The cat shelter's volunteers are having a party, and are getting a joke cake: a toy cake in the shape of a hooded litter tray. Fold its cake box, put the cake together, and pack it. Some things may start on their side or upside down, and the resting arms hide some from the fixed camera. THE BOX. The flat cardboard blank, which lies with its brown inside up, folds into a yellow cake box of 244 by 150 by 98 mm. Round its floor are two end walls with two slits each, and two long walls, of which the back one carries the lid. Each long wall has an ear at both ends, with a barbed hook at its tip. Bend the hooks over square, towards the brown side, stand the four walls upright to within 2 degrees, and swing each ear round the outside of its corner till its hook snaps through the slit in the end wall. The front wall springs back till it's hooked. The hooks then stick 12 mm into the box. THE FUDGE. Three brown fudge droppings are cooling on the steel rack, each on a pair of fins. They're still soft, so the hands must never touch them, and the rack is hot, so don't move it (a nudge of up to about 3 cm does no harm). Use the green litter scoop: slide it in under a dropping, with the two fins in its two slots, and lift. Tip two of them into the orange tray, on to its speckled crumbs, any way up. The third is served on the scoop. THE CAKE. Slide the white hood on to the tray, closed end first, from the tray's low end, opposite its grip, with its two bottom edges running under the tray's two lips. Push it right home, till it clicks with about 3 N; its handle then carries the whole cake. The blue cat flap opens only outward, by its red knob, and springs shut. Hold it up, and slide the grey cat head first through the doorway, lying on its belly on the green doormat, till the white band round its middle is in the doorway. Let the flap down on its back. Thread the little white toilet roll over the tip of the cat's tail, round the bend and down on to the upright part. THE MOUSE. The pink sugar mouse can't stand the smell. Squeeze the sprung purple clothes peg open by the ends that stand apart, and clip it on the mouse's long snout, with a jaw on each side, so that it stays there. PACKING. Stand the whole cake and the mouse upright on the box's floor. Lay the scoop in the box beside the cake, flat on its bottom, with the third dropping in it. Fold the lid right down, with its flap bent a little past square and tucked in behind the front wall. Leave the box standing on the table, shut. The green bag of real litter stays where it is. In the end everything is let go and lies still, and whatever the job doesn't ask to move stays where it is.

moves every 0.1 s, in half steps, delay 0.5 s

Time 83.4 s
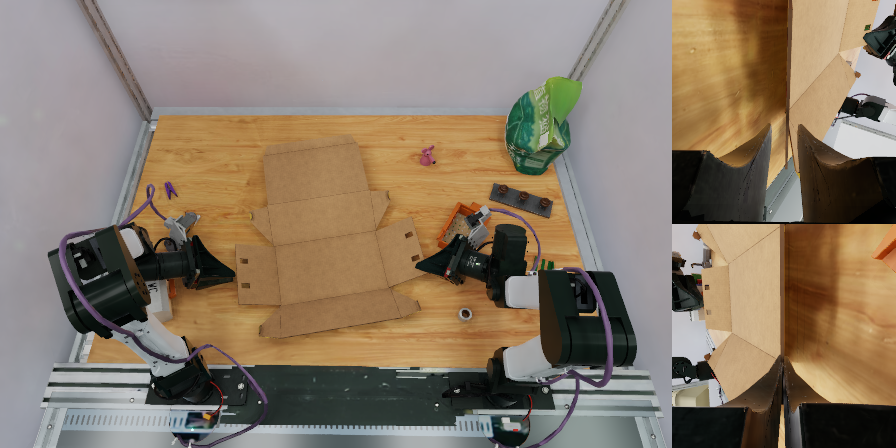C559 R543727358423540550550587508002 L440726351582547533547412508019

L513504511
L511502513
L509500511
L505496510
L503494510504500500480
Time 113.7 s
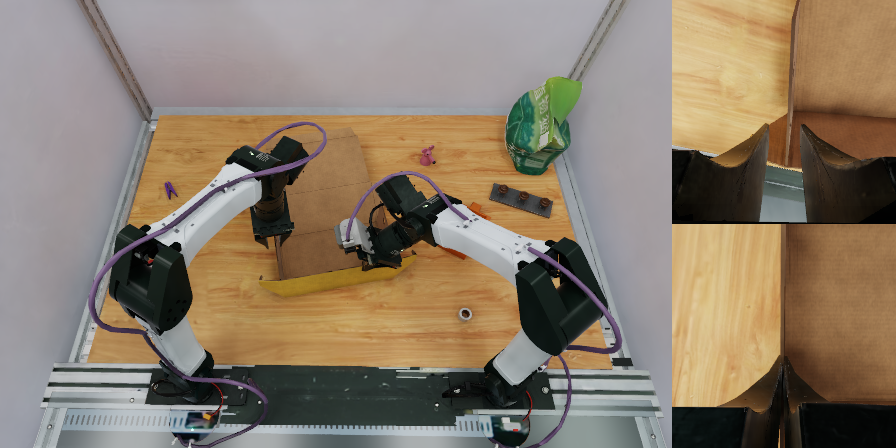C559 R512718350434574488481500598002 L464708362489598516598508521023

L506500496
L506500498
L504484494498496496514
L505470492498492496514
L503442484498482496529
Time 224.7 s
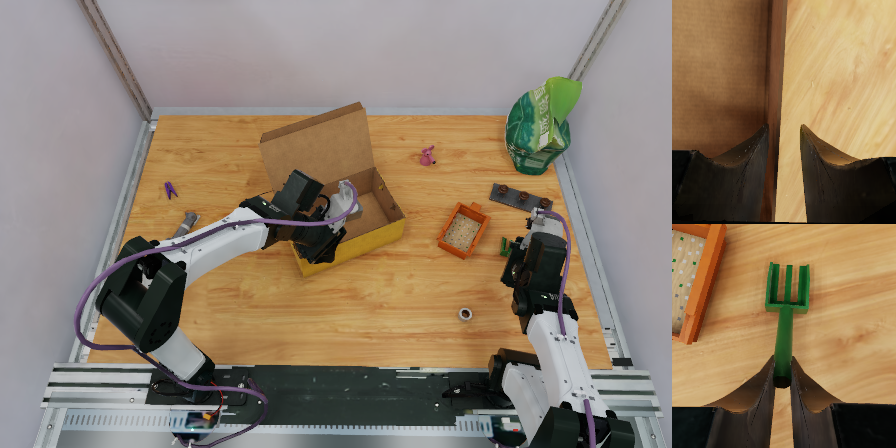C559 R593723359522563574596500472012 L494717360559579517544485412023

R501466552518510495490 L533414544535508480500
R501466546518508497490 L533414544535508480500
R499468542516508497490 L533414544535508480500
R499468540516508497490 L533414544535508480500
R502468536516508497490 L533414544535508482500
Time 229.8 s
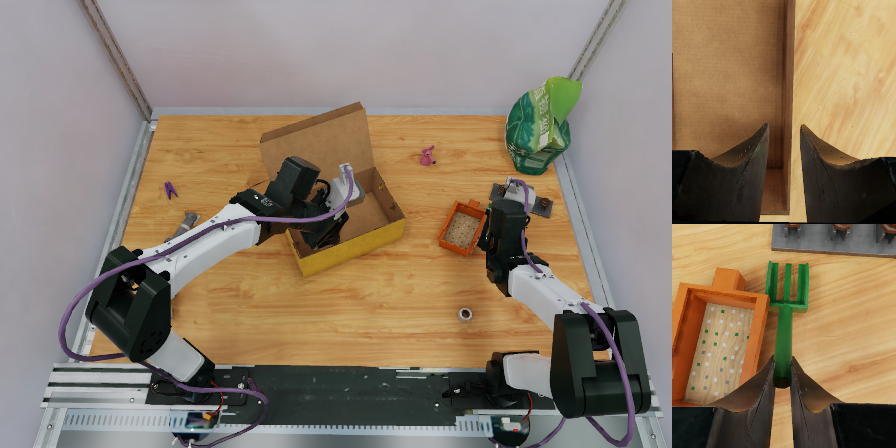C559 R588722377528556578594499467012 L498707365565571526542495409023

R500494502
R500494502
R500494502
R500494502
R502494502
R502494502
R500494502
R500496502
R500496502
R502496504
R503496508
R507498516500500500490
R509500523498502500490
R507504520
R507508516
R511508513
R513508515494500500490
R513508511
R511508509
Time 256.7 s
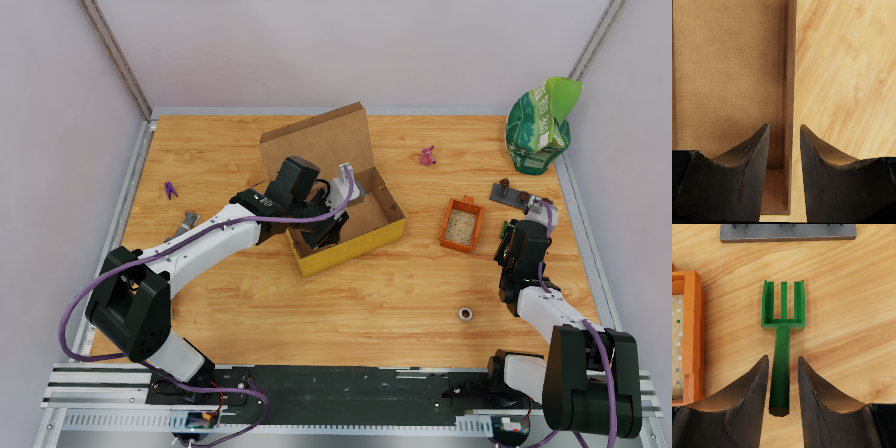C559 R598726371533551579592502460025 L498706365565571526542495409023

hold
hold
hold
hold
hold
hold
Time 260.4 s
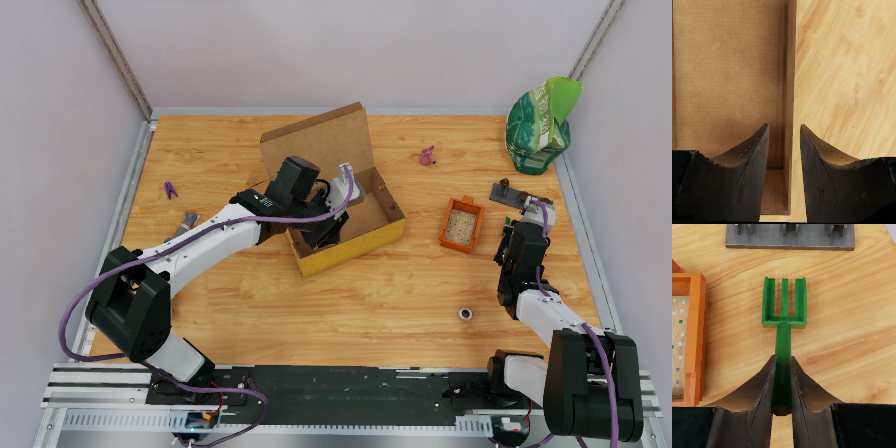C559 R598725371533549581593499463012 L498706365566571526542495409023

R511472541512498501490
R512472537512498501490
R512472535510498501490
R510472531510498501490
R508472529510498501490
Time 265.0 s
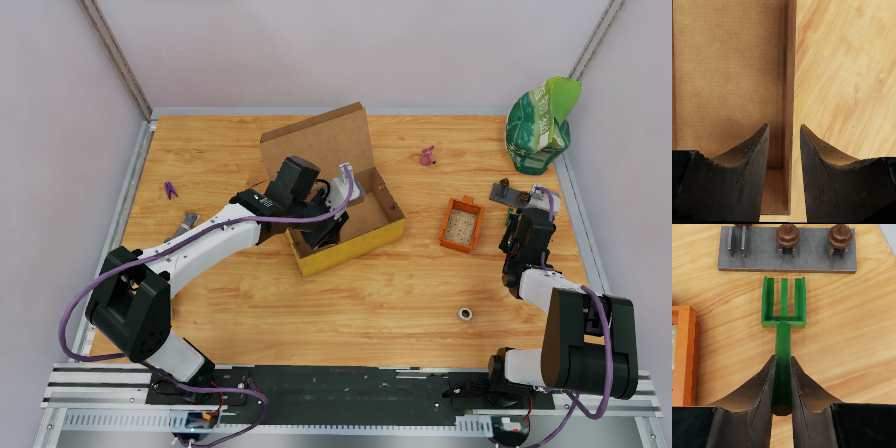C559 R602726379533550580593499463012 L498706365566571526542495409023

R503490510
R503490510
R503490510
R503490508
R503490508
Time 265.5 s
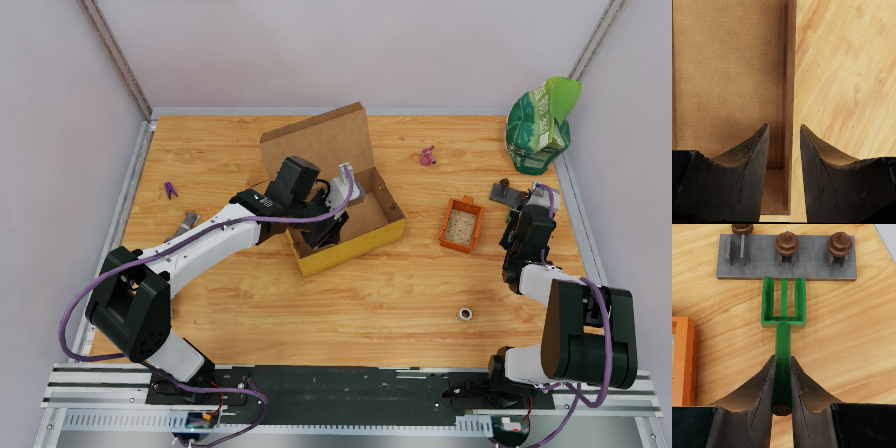C559 R603726381533549580593499462012 L498706365566571526542495409023

R503490508
R503490508
R503490508
R503490508
R503490508
R503490508
R502492506
R502496502
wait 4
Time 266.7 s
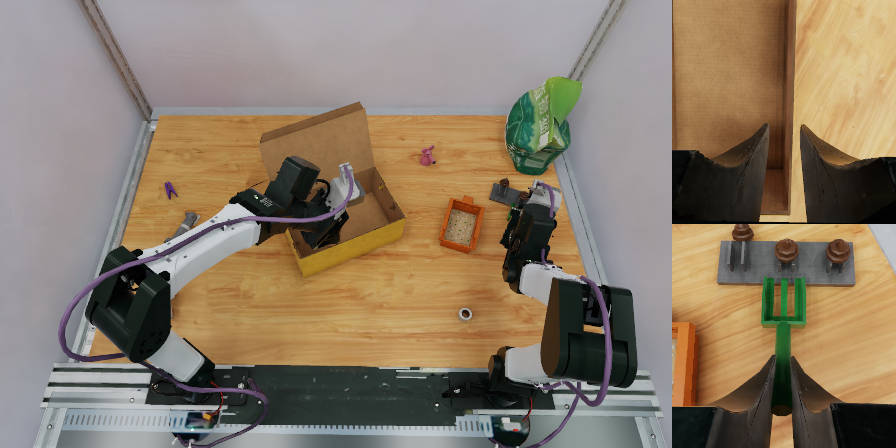C559 R604725382533548581593500462012 L498706365566571526542495409023

R500502502
hold
R502502504
R503500508
R505500510
R507498514
R505500512
R505500512
R501498510
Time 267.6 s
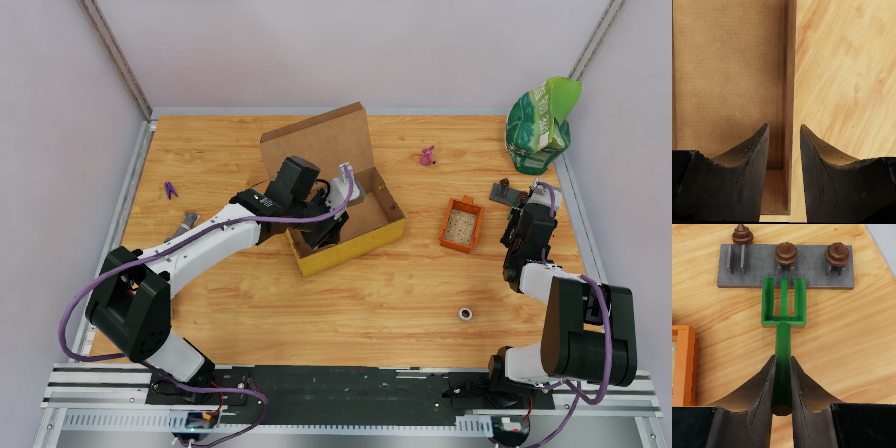C559 R604725382534548581593499462012 L498706365566571526542495409023

R501498508
R500498506
hold
hold
hold
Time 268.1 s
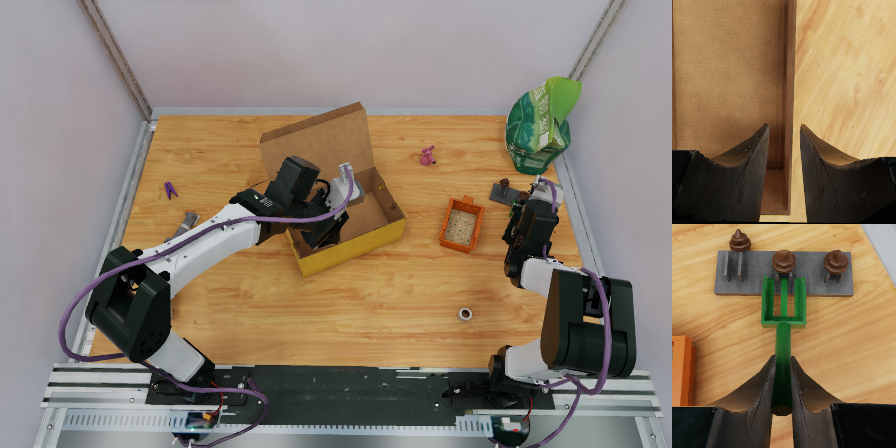C559 R605725384534548581592499462012 L498706365566571526542495409023

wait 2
R500500502
R502500504
R503500508
R507500512
R509500517
R509500519
R509498519
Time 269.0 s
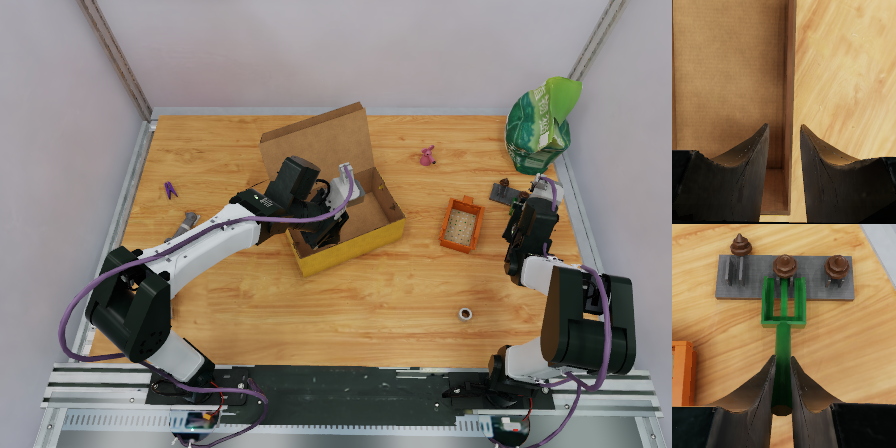C559 R605725385534547581593500462012 L498706365566571526542495409023

R507498516
R507496512
R505496508
R502494504
R500492500
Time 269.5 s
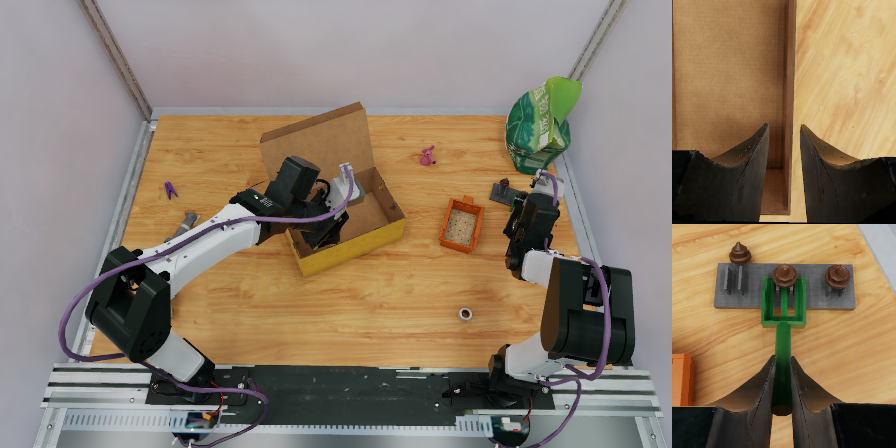C559 R607725388533548581593500462012 L498706365566571526542495409023

R500490496
R498488494
R499484492
R499478490
R497472488504500498490
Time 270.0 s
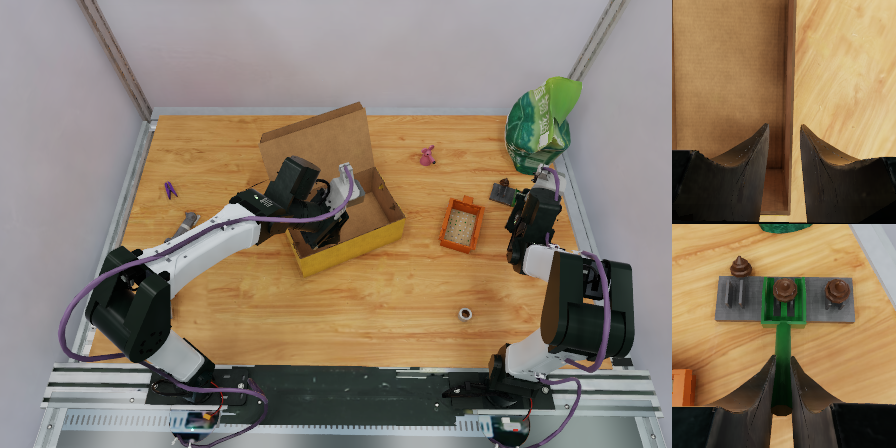C559 R608724391534547582593500462012 L498706365566571526542495409023

R497470484508500497490
R495476482510500497490
R495484480510500495490
R495496480506500496490
R495502482
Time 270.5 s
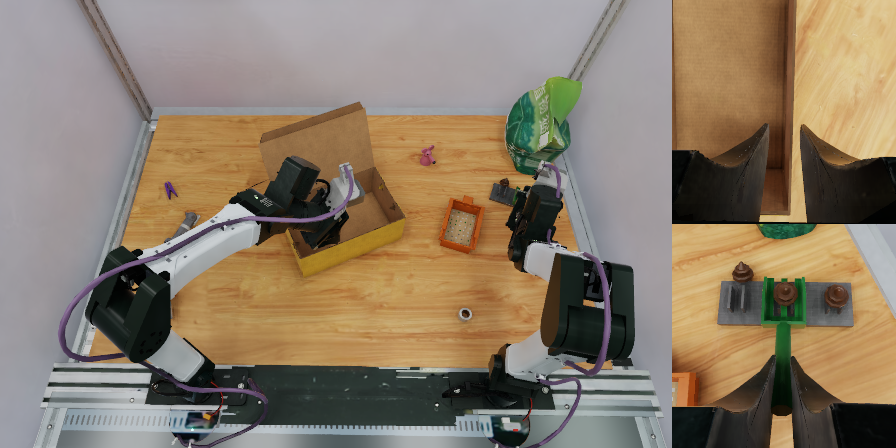C559 R608721391534546582593500462012 L498706365566571526542495409023

R495500486
R495500486
R495502486
R495504486
R495504486
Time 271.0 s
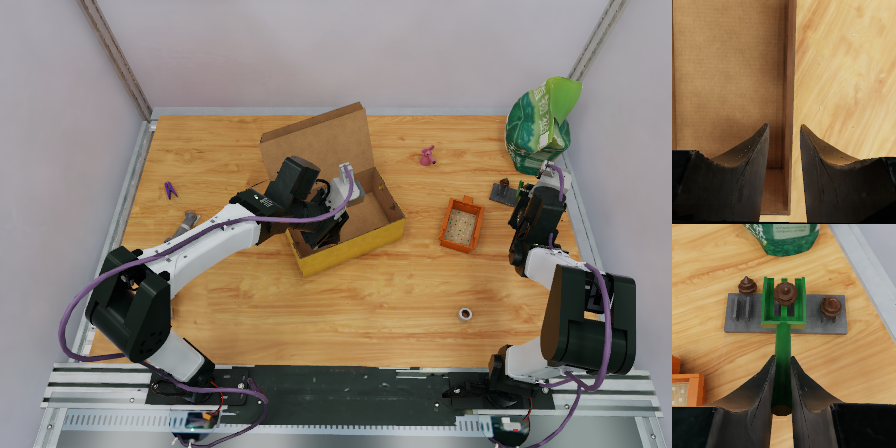C559 R608717391534541585593500463012 L498706365566571526542495409023

R495504486
R495506484
R495506486
R495506486
R495506484
R495506484
R495506484
R495506484
R493498480506500496490
R492488475510500495490
R482482475510500497490
R473474482508500497490
R453470477502500498490
R434474466
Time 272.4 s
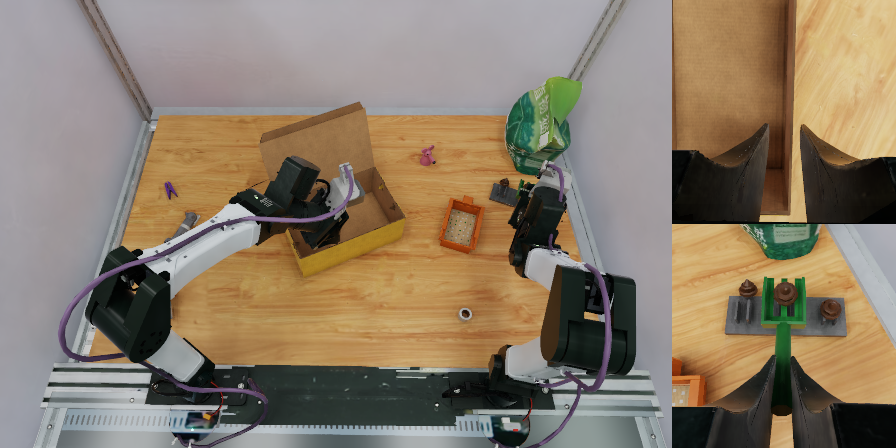C559 R608717390534540585593500463012 L498706365566571526542495409023

R421488451490500503490
R420504441484504505490
R442524442480508507490
R444540438476510506490
R444542438478510507490
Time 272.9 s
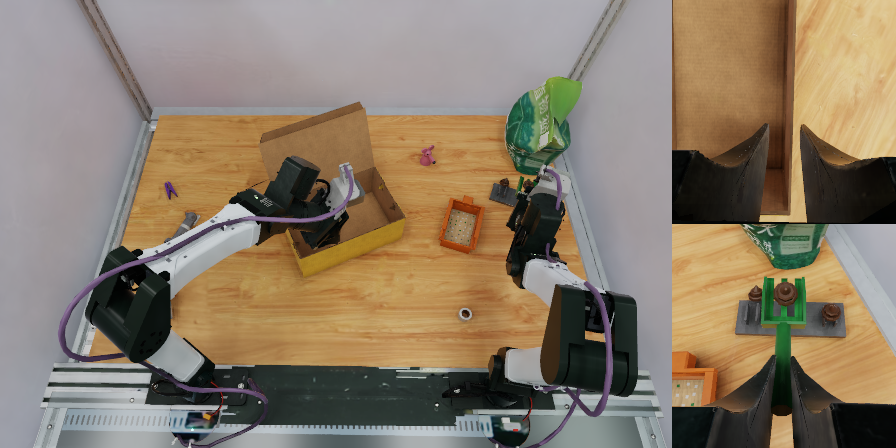C559 R602709388533532589594500465012 L498706365566571526542495409023

R450536443480510505490
R442532442482510505490
R450534443482512503490
R455534447484512501490
R461528453488512501490
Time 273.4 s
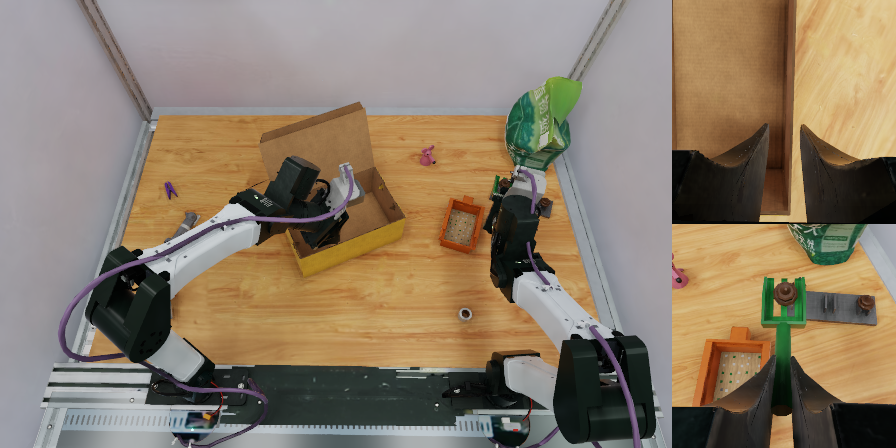C559 R588705383529534590595500469012 L498706365566571526542495409023

R476522462490514501490
R484518467492514499490
R488514471494514500490
R491512477494512500490
R495510482496512498490
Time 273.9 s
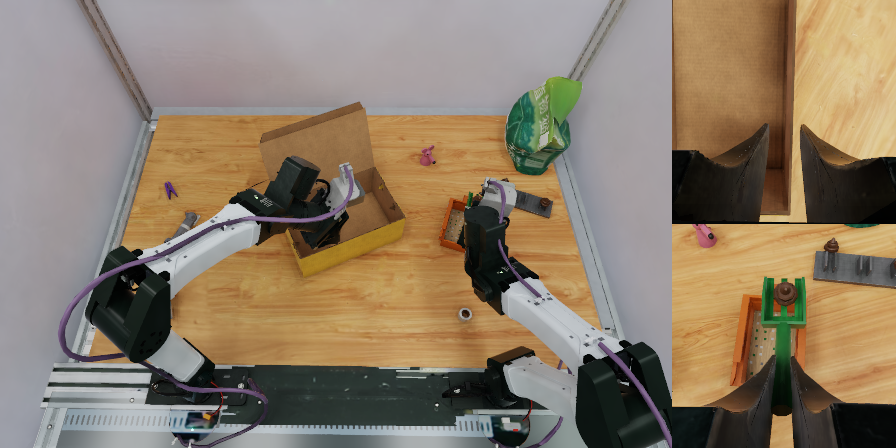C559 R572709374525541588596500473012 L498706365566571526542495409023

R497510484494512498490
R497512484494510498490
R495512484494510498490
R495512484496510498490
R499510486496510496490
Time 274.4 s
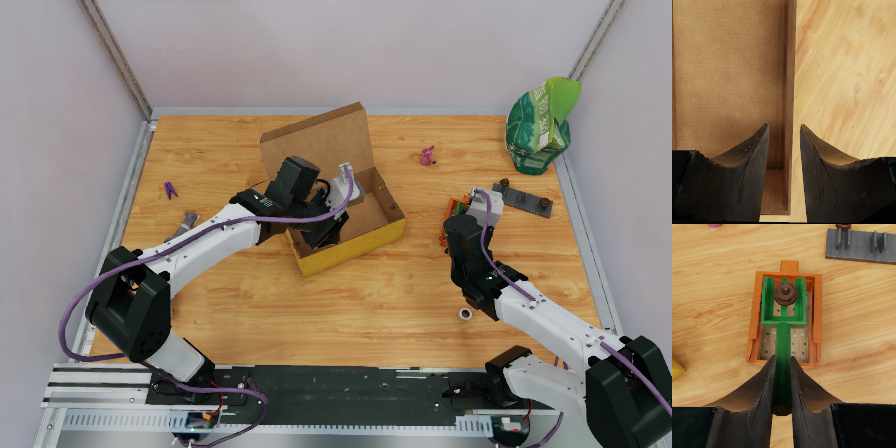C559 R567710371526543587596501471012 L498706365566571526542495409023

R505508488496510496490
R511506491496510496490
R513504491496508496490
R511504491496508494490
R511504491496508494490
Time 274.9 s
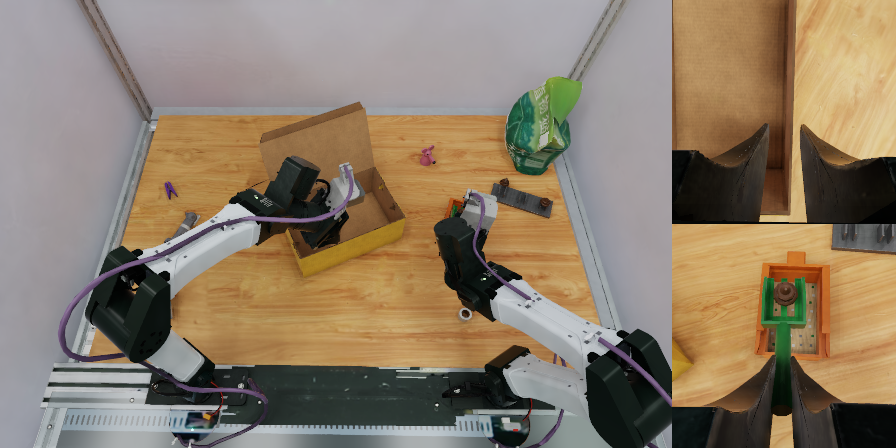C559 R565712370526544586596501471012 L498706365566571526542495409023

R511504491496508494490
R511504491496508494490
R511504491496508496490
R509504493496506496490
R509504493496506496490
R506502494496504496490
R506502494498504496490
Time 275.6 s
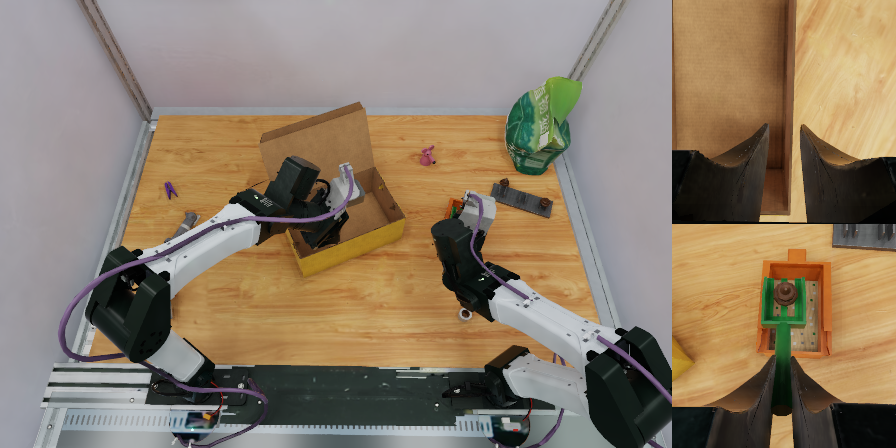C559 R564712369527544586595501470012 L498706365566571526542495409023

R506502494498504498490
R506504494498504498490
R506504494498504496490
R506504494498504496490
R506504494498504496490
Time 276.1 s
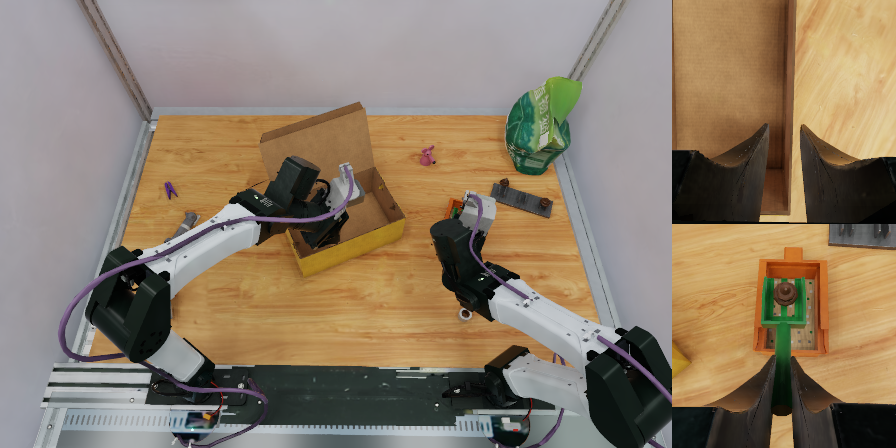C559 R565712369528544585595501469012 L498706365566571526542495409023

R506504494498504498490
R506504494498504498490
R506504494
R506504494
R506510494494504500490
R506514494490504501490
R508518501478504507490
R508516505467502510490
R509510513457502515490
R509510511447500519490
R507514509441496520490
R506520500441494520490
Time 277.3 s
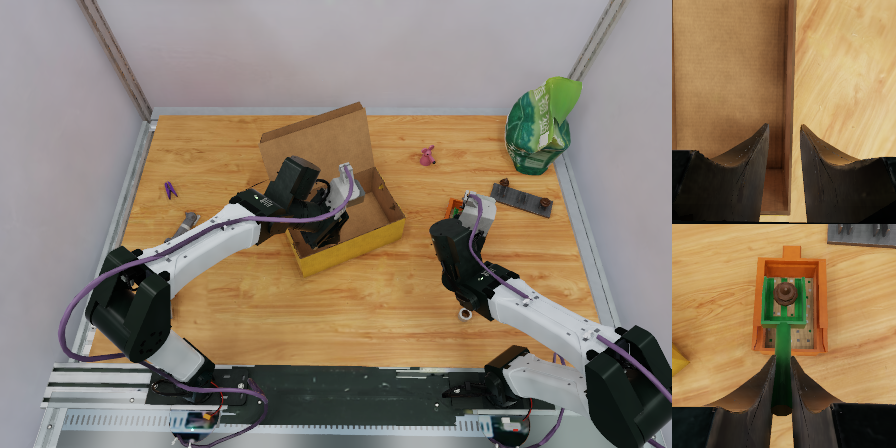C559 R565713369528545584595500468012 L498706365566571526542495409023

R503526488447494517490
R499528480453492515490
R499524480457494513490
R503516486461494514490
R503512490463496512490
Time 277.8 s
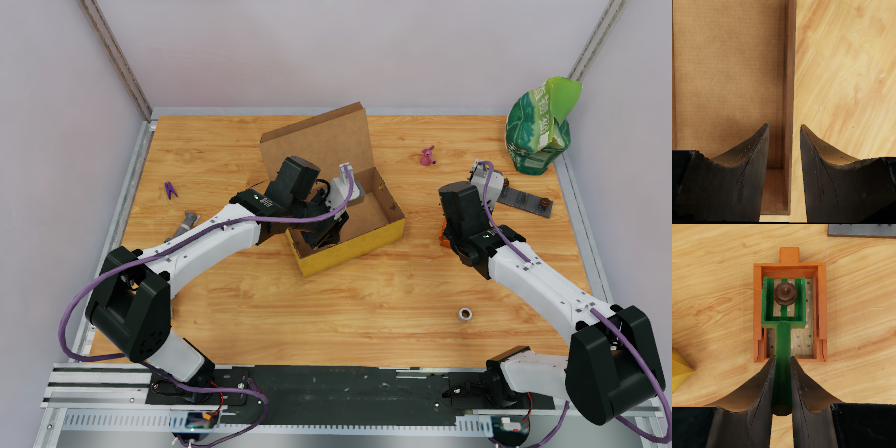C559 R567709376527564572594501465012 L498706365566571526542495409023

R503512488465494510490
R503512486467494510490
R503514480474494506490
R503512478480496505490
R502512476484496503490
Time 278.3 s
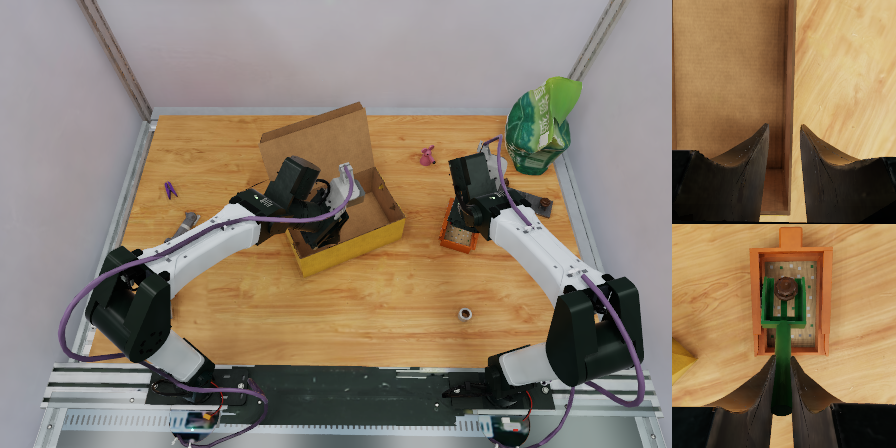C559 R568710379520580556593502464012 L498706365566571526542495409023

R501510478488496503490
R501508484490496501490
R501508484490496501490
R503508484490496501490
R503508484490496501490
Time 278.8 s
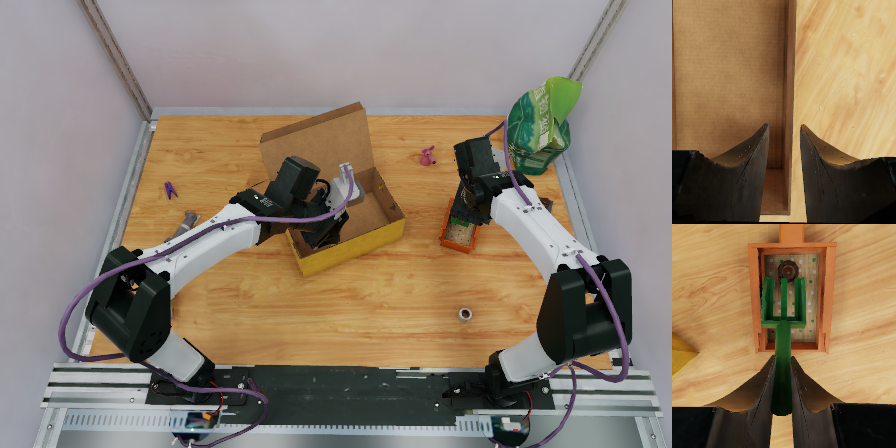C559 R568711379517586548594502465012 L498706365566571526542495409023

R503508486490498501490
R503508486490498501490
R503506486490498501490
R503506486492498501490
R503506486492498501490
R503506486492498501490
R503508486492498501490
R503506486492498501490
R503508486492498501490
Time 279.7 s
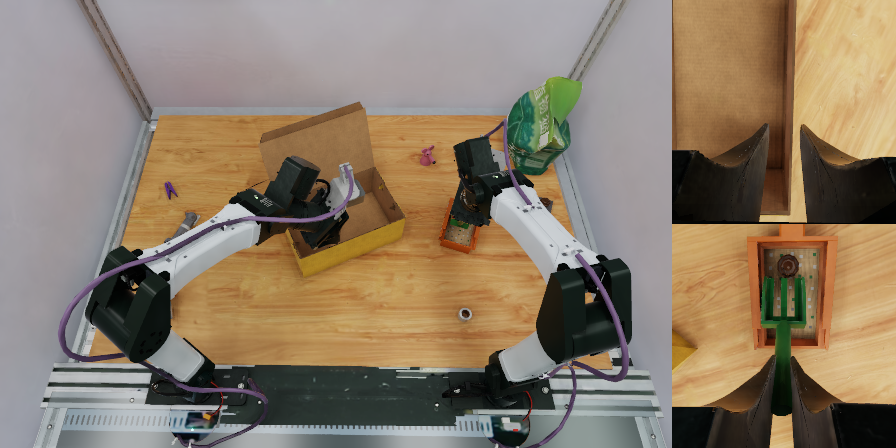C559 R568711379516587547594501466012 L498706365566571526542495409023

R503498486492498501490
R505488486492498501490
R505472482498498500490
R505458480502498498490
R504452470510498495490
R500442466519498491490
R516452467518500493490
R532478466514502495490
R564512464512504497490
R586528466514504497490
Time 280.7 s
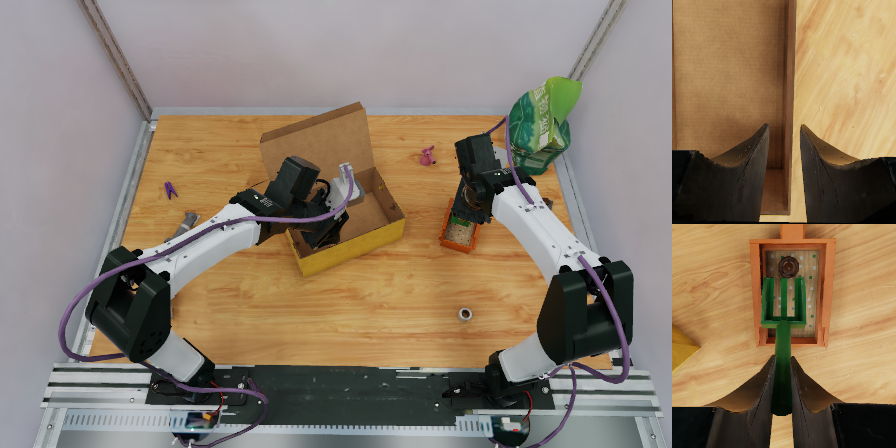C559 R568708379516586548594502466012 L498706365566571526542495409023

R586524472516502497490
R577518481522498497490
R569518488528494496490
R571532487528492494490
R573538485529492490490
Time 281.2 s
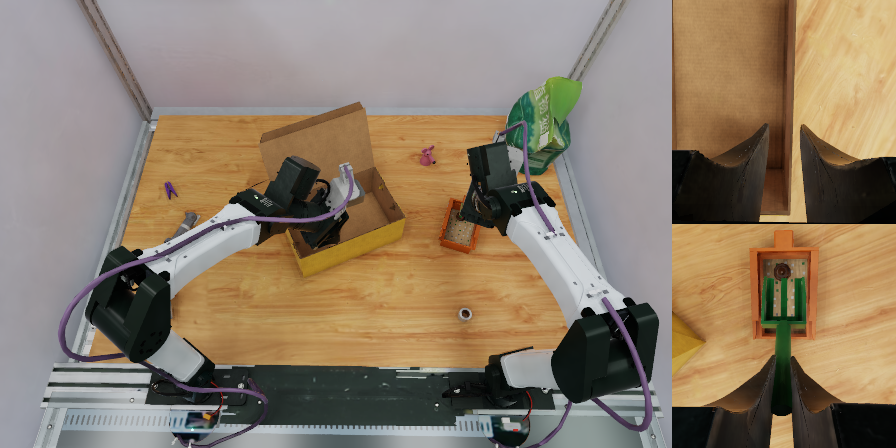C559 R575702373519579558593504463012 L498706365566571526542495409023

R571534493531490488490
R568534498531490484490
R566538502531490482490
R564540506531490480490
R551532511529488480490
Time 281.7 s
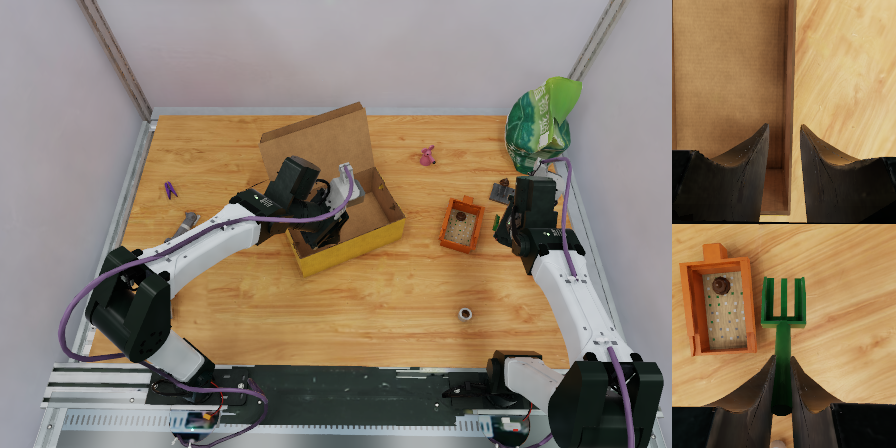C559 R591707367525571566591506459012 L498706365566571526542495409023

R540526525527488482490
R530518536523486483490
R522512537519488487490
R516506537515490491490
R510500535514490493490
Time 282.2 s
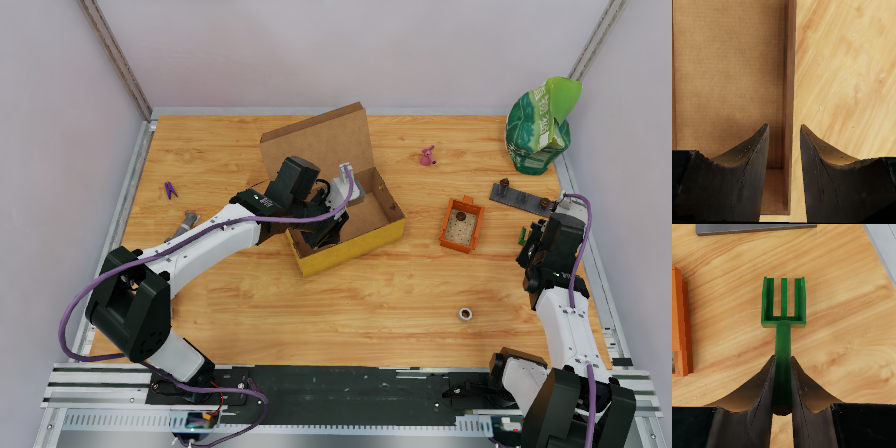C559 R607719362533559573590503456012 L498706365566571526542495409023

R508496535512492495490
R506498528510492497490
R506494526508492499490
R506490528508492497490
R506486526508494497490
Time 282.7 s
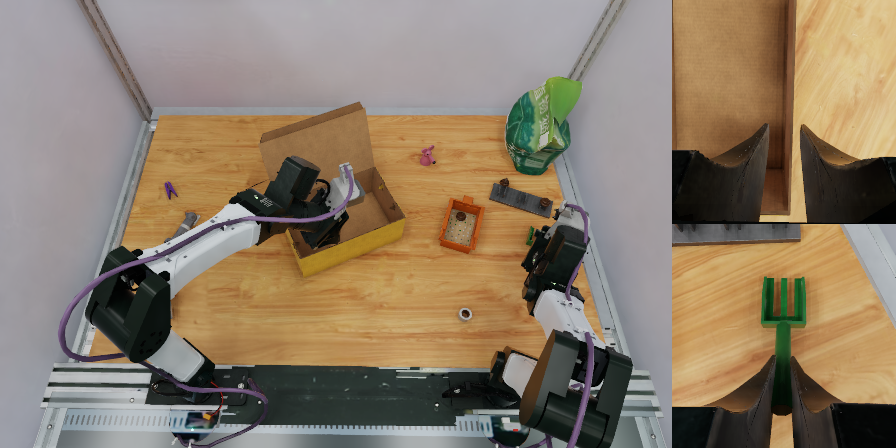C559 R612724366535553578591501459012 L498706365566571526542495409023

R506482528508494497490
R506480528510494497490
R504482524508494497490
R503484518508494499490
R501484514508494499490
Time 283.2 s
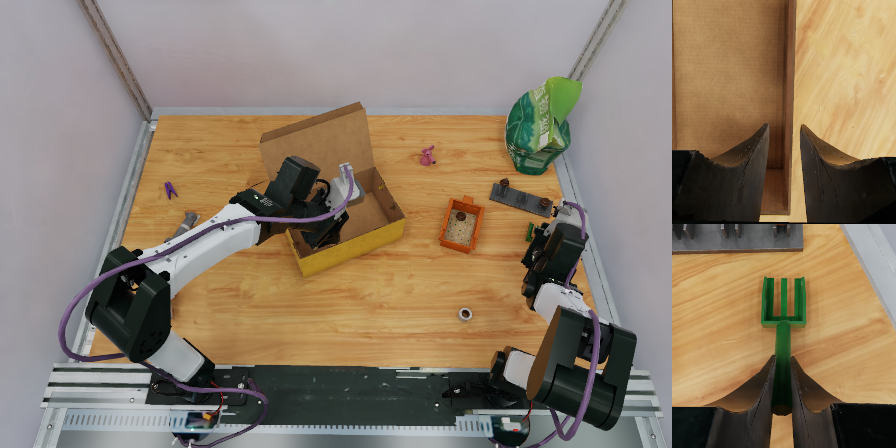C559 R613726369534553578591501459012 L498706365566571526542495409023

R501482514508494499490
R501484514508494499490
R501484514508494499490
R501484514508494499490
R501484514506494498490
